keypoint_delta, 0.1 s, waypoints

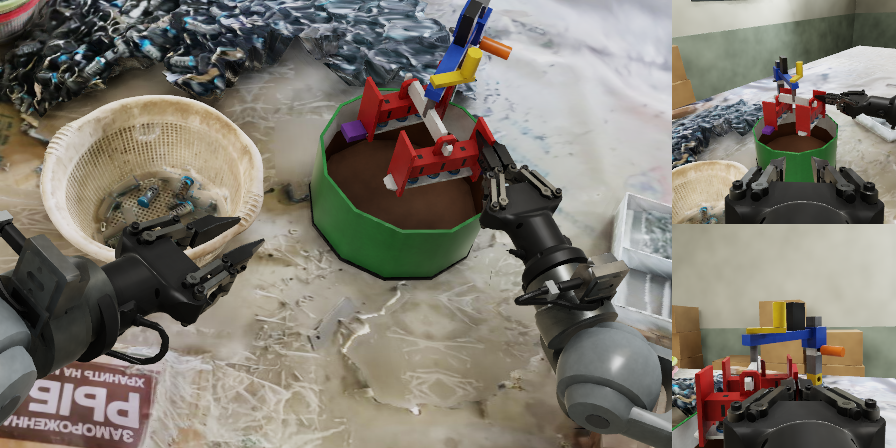R 264 668 597, -33 -1 94, 94 0 33, 5. L 3 605 397, 62 39 68, 73 3 -68, 31. Camera 851, 12 82 56, 99 -14 0

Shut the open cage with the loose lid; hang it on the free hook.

R501508501482501492510501503 L500500500503501496496501502
